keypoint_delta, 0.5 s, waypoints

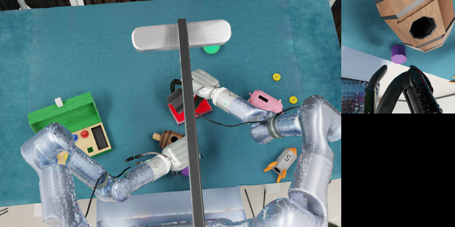R 31 1225 507, -61 74 -29, -59 -18 79, 61, tips -13 86 130, -24 136 147, -25 78 85, -39 80 71, -56 81 63. L 48 1279 305, 30 86 -41, 81 -1 58, 43, tips 33 89 125, 54 128 142, 40 78 77, 54 79 64, 69 81 54. Camera 1331, 0 94 35, 100 0 0

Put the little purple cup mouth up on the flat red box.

R533541509436448522500472458t500500500 L505502499502503502487501495t500500500i500499500m500500500
